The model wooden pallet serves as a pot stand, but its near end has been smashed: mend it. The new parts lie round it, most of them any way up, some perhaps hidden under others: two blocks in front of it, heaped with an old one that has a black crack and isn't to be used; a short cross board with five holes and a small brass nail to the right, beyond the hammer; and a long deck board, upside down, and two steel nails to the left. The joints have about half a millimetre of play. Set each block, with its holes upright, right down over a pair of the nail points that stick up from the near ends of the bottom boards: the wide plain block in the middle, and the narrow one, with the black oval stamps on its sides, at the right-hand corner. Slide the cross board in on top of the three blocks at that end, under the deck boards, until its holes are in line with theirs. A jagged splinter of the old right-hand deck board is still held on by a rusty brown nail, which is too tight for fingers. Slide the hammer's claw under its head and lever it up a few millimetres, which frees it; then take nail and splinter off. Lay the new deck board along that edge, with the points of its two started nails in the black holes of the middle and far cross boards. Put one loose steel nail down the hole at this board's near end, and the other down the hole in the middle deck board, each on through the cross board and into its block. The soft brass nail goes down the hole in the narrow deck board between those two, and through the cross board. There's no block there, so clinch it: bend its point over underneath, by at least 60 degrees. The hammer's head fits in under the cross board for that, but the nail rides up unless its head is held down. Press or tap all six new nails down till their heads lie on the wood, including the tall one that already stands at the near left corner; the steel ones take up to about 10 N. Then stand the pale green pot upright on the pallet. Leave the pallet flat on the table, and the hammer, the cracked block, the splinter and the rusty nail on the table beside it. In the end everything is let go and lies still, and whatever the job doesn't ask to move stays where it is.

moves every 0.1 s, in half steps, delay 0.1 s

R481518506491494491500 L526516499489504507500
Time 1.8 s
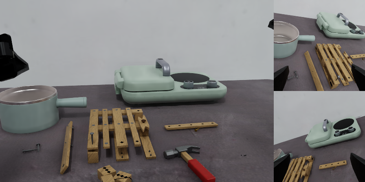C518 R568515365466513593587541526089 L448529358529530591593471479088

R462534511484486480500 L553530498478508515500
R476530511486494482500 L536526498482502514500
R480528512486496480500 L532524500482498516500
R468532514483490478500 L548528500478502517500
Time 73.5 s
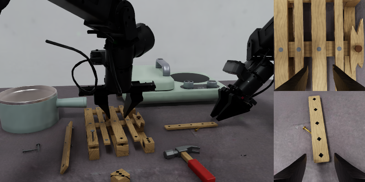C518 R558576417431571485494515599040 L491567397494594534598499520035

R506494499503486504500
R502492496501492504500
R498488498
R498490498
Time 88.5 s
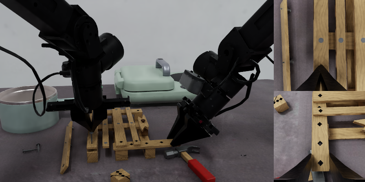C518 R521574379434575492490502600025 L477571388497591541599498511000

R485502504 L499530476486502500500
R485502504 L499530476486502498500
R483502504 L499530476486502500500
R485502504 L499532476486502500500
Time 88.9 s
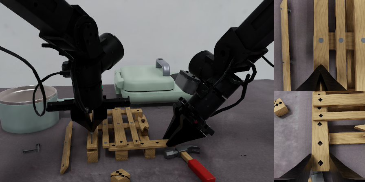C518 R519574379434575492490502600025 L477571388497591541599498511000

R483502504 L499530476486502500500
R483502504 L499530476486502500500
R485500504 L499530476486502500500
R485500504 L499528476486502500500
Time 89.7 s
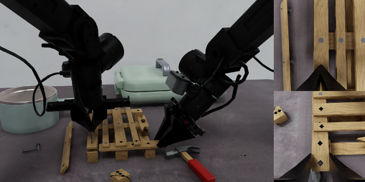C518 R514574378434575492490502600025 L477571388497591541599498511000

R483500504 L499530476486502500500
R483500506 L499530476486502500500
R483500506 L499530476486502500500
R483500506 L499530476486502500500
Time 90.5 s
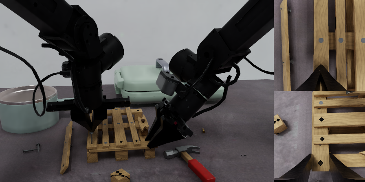C518 R509574377434575492490503599025 L477571388497591541599498511000

R491500505 L499532476486502500500
R491500505 L499530476486502500500
R493500505 L499530476486502500500
R493500505 L499530476486502500500
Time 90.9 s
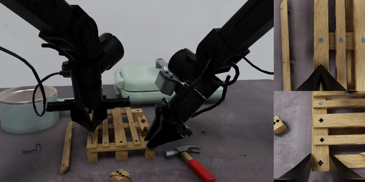C518 R509574377434575492491503600025 L477571388497591541599498511000

R493500505 L499530476486502500500
R493500505 L499530476486502500500
R495500505 L499530476486502500500
R498500504 L499530476486502500500
L499530476486502500500
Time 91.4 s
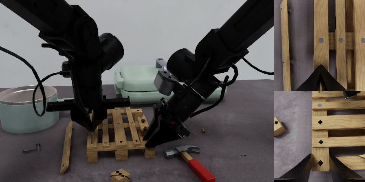C518 R508574378434575493491502600025 L477571388497591541599498511000

L499528476486502500500
L499530476486502500500
L499530476486502500500
R504500500500498500490 L499528476486502500500
R506500499 L499528476486502500500
R504500497 L499530476486502500500
R502500496 L499530476486502500500
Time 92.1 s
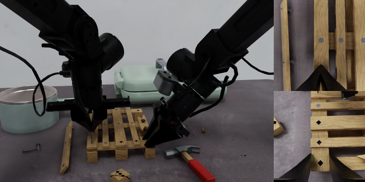C518 R508574379434575493491501600025 L477571388497591541599498511000

R502500496 L499530476486502500500
R502500496 L499530476486502500500
R502500496 L499530476486502498500
L499530476486502500500
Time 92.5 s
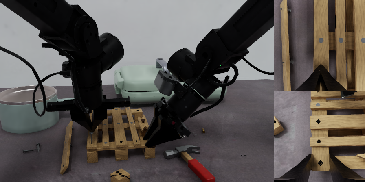C518 R508574378434575493490501600025 L477571388497591541599498511000

L499530476486502500500
L499530476486502500500
R499500496 L499530476486502500500
R497500496 L499528476486502500500
R497500496 L499528476486502500500
R497500496 L499530476486502500500
L499530476486502500500
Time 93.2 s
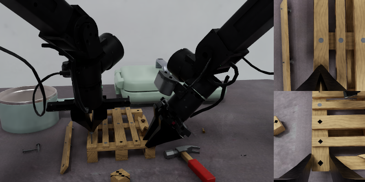C518 R508574378434575492490501599025 L477571388497591541599498511000

L499530476486502500500
L499530476486502500500
L499530476486502500500
L499528476486502500500
L499528476486502500500
R500500504 L499530476486502500500
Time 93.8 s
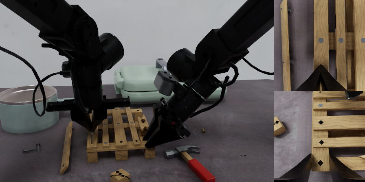C518 R508574378434575492490502599025 L477571388497591541599498511000

R499500508 L499530476486502500500
R499498508 L499530476486502500500
R501498506 L499530476486502500500
R501500504 L499530476486502500500
R501500504 L499530476486502500500
R501500504 L499528476486502498500
R501500506 L499528476486502498500
R500500504 L499530476486502500500
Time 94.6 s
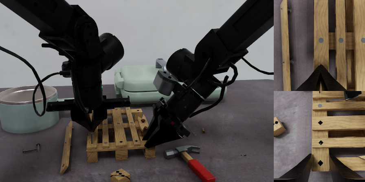C518 R508574378434575492490502599025 L477571388497591541599498511000

L499532476486502500500
L499532476486502500500
L499530476486502500500
L499530476486502500500
L498512482486502500500
L499496488486502500500
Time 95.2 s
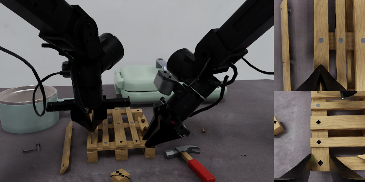C518 R508574379434575492490501599025 L477571388497591541599499511000

L500478482486502500500
L503458478492502499500
L507450461
L511454443
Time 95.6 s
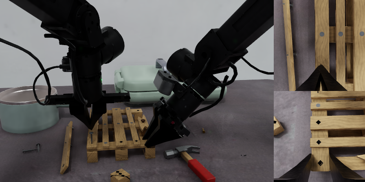C518 R508574379434575492490501599025 L477567385497594535599499511000

L507468444
L502496464
L496516481
L499514492
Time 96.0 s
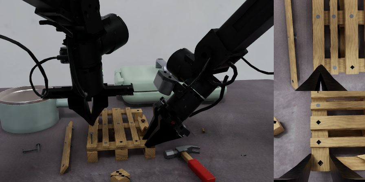C518 R508574379434575492490501599025 L479562377498594535600498510000

hold
L500506502
L498514502
L499518496
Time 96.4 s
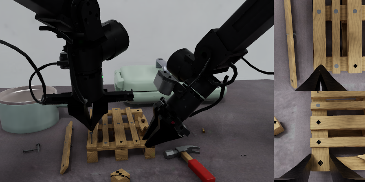C518 R508574379434575492490501599025 L479565375497594534599499510000

L499520492
R500498498500498500517 L499530490
R500498498500498500517 L499542490
R500502498500500500512 L497548490494500501500
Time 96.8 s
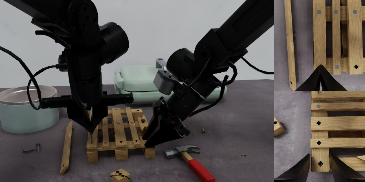C518 R508574378434574492489501599035 L479565375498592539599498510000

R504504499 L497556488492500501500
R518482502500502498500 L496554481490500499500
R532458506500504496500 L495536475492500499500
R544460518497518492494 L495530475490500501500
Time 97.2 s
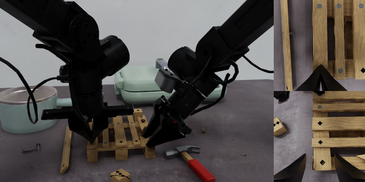C518 R509572378434574492490502599041 L479571375498592540599498510000

R549474524496532487494 L497526477488502501500
R551492528492540483490 L497526477488502501500
R549496528492542485493 L497526477488502501500
R549500528492544485491 L495526475488502503500
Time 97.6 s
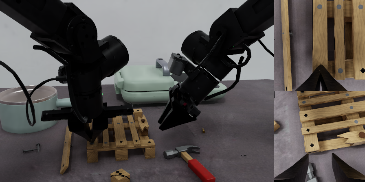C518 R518566383438578502509504600032 L479571375498591541599497511000

R549498530492544485494 L495526475486502502500
R551500530492544483492 L497526477486502502500
R551498530492544483495 L497526477486502500500
R548494532494544485500 L495526477488502501500
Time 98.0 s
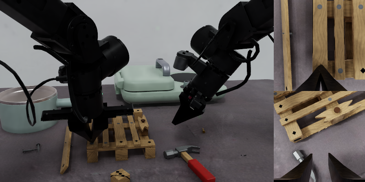C518 R526566388448584513535507593022 L479571375498591541599498511000

R548492532494544485500 L497526477488502501500
R550492532494542485500 L497526477486502500500
R550492532496542483500 L497526477486502500500
R534498520497528490500 L497526475486502500500
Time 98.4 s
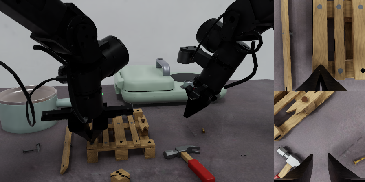C518 R535564394460589522558506581021 L479571375498591541599497511000

R530500518497526490500 L497526477486502500500
R530498520495528489500 L497526477486502500500
R532496522497528490500 L497526475486502500500
R523498513499518494500 L497526477486502500500
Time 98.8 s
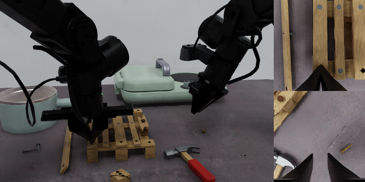C518 R540564398469592525571505570021 L479571375498591541599497511000

R521500511499516494500 L497526477486502500500
R519498512499516494500 L497526475486502500500
R520498515499516492500 L497526477486502500500
R519498512499514492500 L497526477486502500500
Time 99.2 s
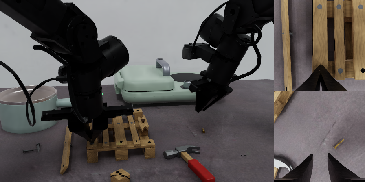C518 R543563399474593527577504563021 L479571375498591541599498511000

R521498513499514494500 L497526475486502500500
R521498513499516494500 L497526475486502500500
R515498510499512494500 L497526477486502500500
R509500505500508496500 L497526477486502500500
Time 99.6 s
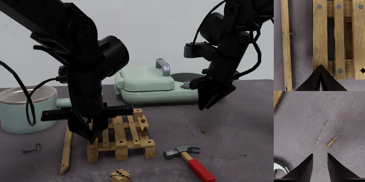C518 R546563401479594527582502557021 L479571375498591541599498511000

R508500503 L497526477486502500500
R506500503 L497526477486502500500
R506500503 L497526477486502500500
R506500503 L497526477488502501500
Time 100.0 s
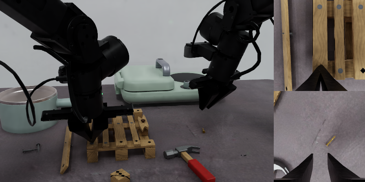C518 R546563401479594527583502556021 L479571375498591541599498511000

R504500502 L497526475488502501500
L495526475486502500500
L495526477486502502500
L497526477486502502500
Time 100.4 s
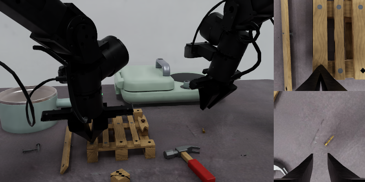C518 R546563401480594528584501555021 L479571375498591541599497511000

R500502502501484494500 L498510486486502500500
R502504502501468490500 L499494496488502501500
R501504504501458488500 L497476496488502501500
R502504502501454488500 L497456496492502501500
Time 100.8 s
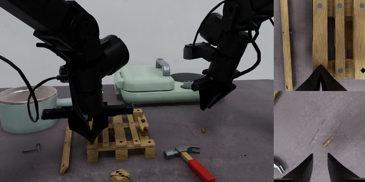C518 R547563402481594527577497564021 L479571375497593536599499511000

R498504502501456488500 L478454495
R498504500501462490500 L463464491
R498502500501470492500 L459476491
R498502500499480496500 L477488493
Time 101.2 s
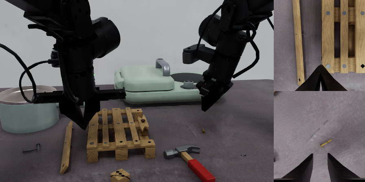C518 R547564403482595524559491580021 L475563375497594535599499511000

R498502500499474494500 L493496495
R498504500499464492500 L500500496
R498506500501456490500 L500500496
R498506500501454490500 L500500496
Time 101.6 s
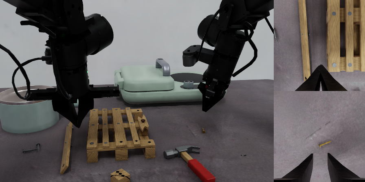C518 R547564403483596522544487589021 L473562375497594535599499511000

R498504500499454490500
R498504500499454488500
R498506500499454488500
R498506500499454488500
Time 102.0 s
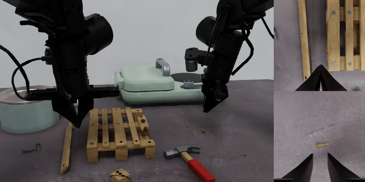C518 R547565404484597519517484597021 L473562374497594534599499510000

R498506500499454488500
R498506498499454488500
R500506498499454488500
R500506498499454488500
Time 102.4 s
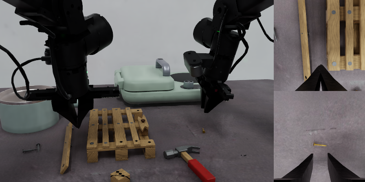C518 R547566406487598517489481598021 L473562374497594534599499510000

R500506498500454486500
R498506498500454486500
R498506498499454488500
R500506498499454488500
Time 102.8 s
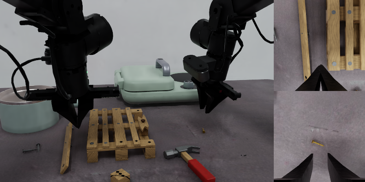C518 R547566406490598516465481592021 L473562374497594534599499510000

R500508498499454488500
R500508496498454486500
R500508496498454486500
R500506496497454488500
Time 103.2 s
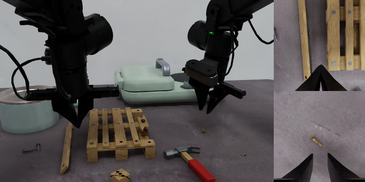C518 R548567407494599516441484579021 L473562374497594534599499510000

R500506498497454488500
R500506498498454486500
R500508496498452486500
R500508496498452486500
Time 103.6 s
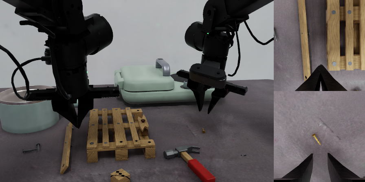C518 R548567408497599516420488559021 L473562374497594534599499510000

R500508496498454486500
R500508496499454488500
R500508498499454488500
R502508498500454486500
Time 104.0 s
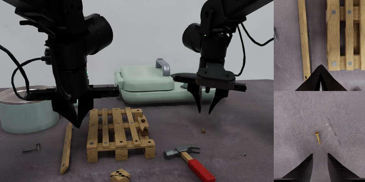C518 R548568408501598518406495535021 L473562374497594534599499510000

R500506496497470490500
R501506494495486495500
R501506492494494497500
R501504492496496498500
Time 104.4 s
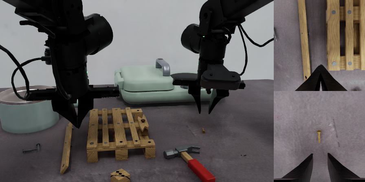C518 R547569409502598519401499517021 L473562374497594534599499510000

R501504492
R501504492
R501504492
R501504494
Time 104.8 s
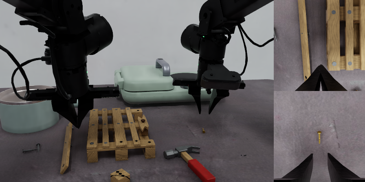C518 R548569409503598519401500516021 L473562374497594534599499510000

R500504496
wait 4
R500520500
R500536502
R497538506
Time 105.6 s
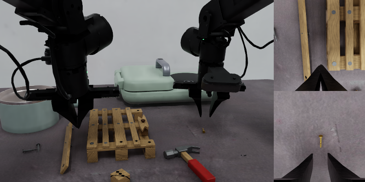C518 R548570408503598517401501515021 L473562374497594534599499510000

R497520508
R497516508
R497518506
R498520504
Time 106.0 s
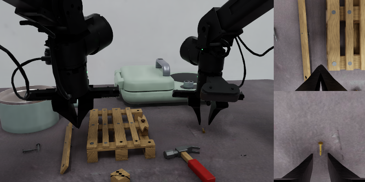C518 R548577408504598517401501515021 L473562374497594534599499510000

R498516504
R500510504
R500510504
R499512506
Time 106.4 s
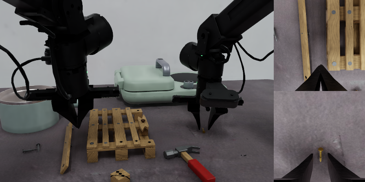C518 R548580408503598517401501515021 L473562374497594534599499510000

R499510506
R500506504
R500506504
R500506504
R500506502
R500506502
R500506502
R500506502500502500479
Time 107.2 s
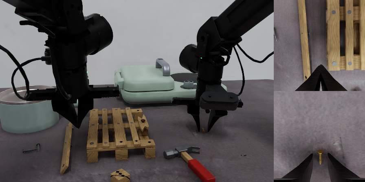C518 R548581408504598517401501515021 L473562374497594534599499510000

R500506502500502500479
R500506502500502502492
R494506501
R494506501
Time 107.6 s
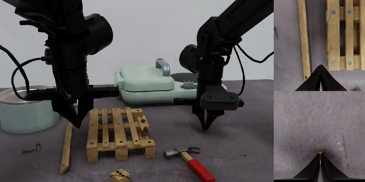C518 R549581408506598517401503515002 L473562374497594534599499510000

R494506501
R494504501
R494504501
R494506501
R494506501
R494504501
R494506501
R494506501
R494506501
R488478499497504508499
R485450494493506511499
R478450485486514518499
R473464476479520522499
R469480472475526525499
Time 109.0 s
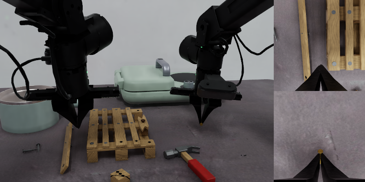C518 R545575407498599512402495520002 L473562374497594534599499510000

R467486472475526525499
R467488472475526525499
R465488474475526525499
R465488476474526527499
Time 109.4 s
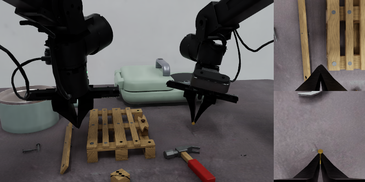C518 R538573402483598498408485536002 L473562374497594534599499510000

R465486476474528527499
R465484476474528527499
R465486476475526525499
R465488474473526525499
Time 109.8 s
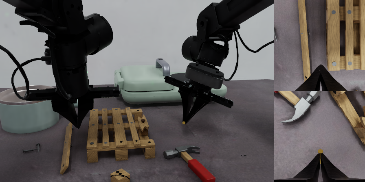C518 R532571398465593487418477552002 L473562374497594534599499510000

R465486474473526527499
R463486477474526527499
R462484479474526527499
R462482481476526527499
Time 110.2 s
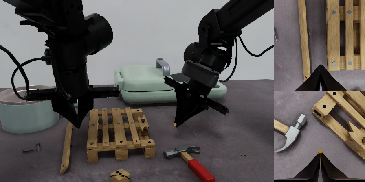C518 R526570392449583478431476568002 L473562374497594534599499510000

R462480481476528527499
R462478483476528527499
R460478483476526529499
R458478483476526529499
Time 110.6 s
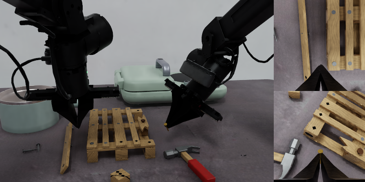C518 R520569388433570475447478582002 L473562374497594534599499510000

R460478483476526529499
R460476485478526530499
R459476487478524530499
R459476487478524530499
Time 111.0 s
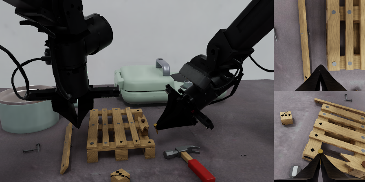C518 R513568383419554477464485592002 L473562374497594534599499510000

R461476489478524528499
R474476499486516518499
R476476499488514519499
R478482495488516519499
